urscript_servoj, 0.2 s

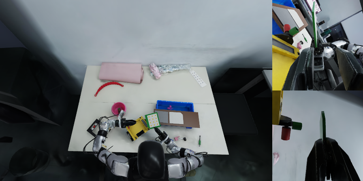R joints -33 -60 82 -10 -51 30 -59, 242 -62 160, 62 72 32, -45 -1 89, 4. L joints -41 57 -29 19 -85 49 -66, 270 81 194, 10 -99 2, -50 -3 87, 33. Camera 15 51 1146, 47 3 -88, 4 -100 -1
servoj([-0.5706, -1.0505, 1.4303, -0.1728, -0.8939, 0.5160, -1.0366]) # right
rq_move(243) # right
servoj([-0.7131, 0.9927, -0.4981, 0.3279, -1.4817, 0.8635, -1.1596]) # left
rq_move(151) # left

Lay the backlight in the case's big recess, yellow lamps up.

servoj([-0.6085, -0.9727, 1.4542, -0.1616, -0.9897, 0.5677, -0.9921]) # right
rq_move(255) # right
servoj([-0.7776, 0.9484, -0.5095, 0.3302, -1.4736, 0.8747, -1.1059]) # left
rq_move(153) # left
